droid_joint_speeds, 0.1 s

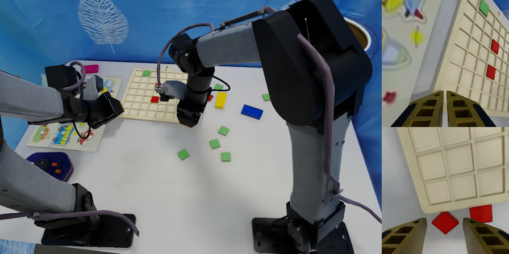R joints 35 116 79 -45 -7 -38, 313 17 18, 3 19 -98, 96 -29 -3, 42. L joints 14 89 31 1 28 -17, 328 232 20, 58 -33 -74, 20 -83 52, 2. Camera -79 -21 555, 55 5 -84, 4 -100 -4

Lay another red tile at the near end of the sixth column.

[0.01, 0.00, -0.02, 0.01, 0.00, 0.00, 0.55, 0.00, 0.00, 0.00, 0.00, 0.00, 0.00, 0.98]
